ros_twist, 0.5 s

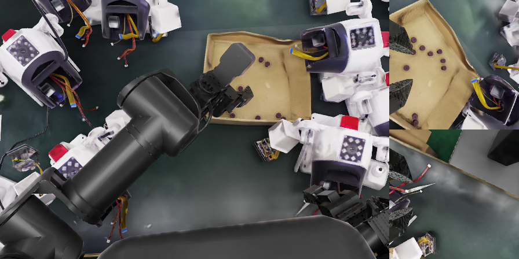R 123 -231 164, 8 7 -99, 90 42 10, 42. L 424 -108 94, 40 -47 -79, -76 -65 0, 42. Camera 159 13 979, 18 -1 -98, -6 -100 0

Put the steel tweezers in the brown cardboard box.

right_twist: {linear: {x: -0.012, y: 0.001, z: -0.055}, angular: {x: -0.30, y: -0.11, z: 0.21}}
right_gripper: {position: 0.036}
left_twist: {linear: {x: -0.001, y: 0.000, z: -0.001}, angular: {x: 0.00, y: 0.00, z: 0.00}}
left_gripper: {position: 0.042}
